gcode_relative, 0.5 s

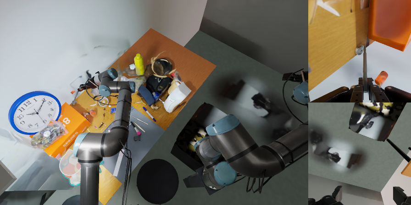R 241 -821 413, 35 -28 -89, 68 73 4, 88. L 909 244 86, 28 81 -51, -28 58 77, 11. Camera 95 60 1266, 38 -19 -91, -44 -90 0

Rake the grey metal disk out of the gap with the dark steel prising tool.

T2 G91 G1 X-14.2 Y-4.0 Z18.6 A0.3 B2.3 C-9.6 S0.0
